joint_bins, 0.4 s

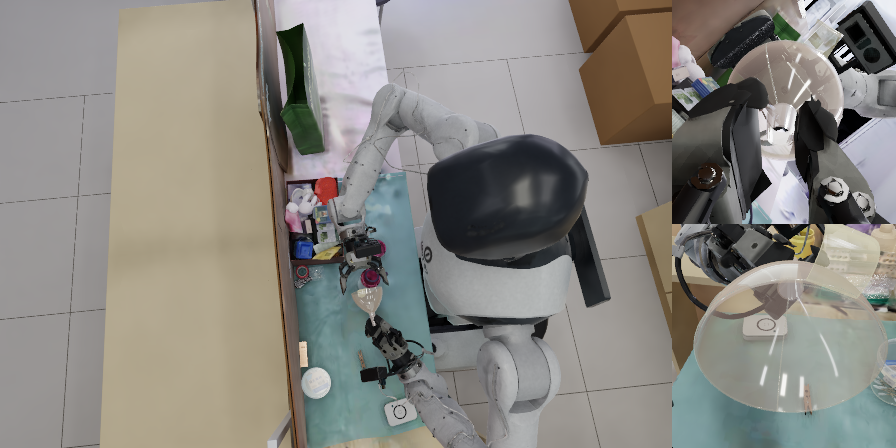R joints -47 -39 10 -103 -63 -35 -29, 245 29 295, -12 99 2, 99 12 5, 117. L joints 73 -31 -9 -101 34 -41 59, 234 110 296, 52 -79 32, -64 -10 76, 12. Camera 342 167 1489, -3 -27 -96, -99 10 0

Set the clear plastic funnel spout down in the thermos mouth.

129 125 127 128 129 129 131 162 128 128 128 128 128 128 128 1
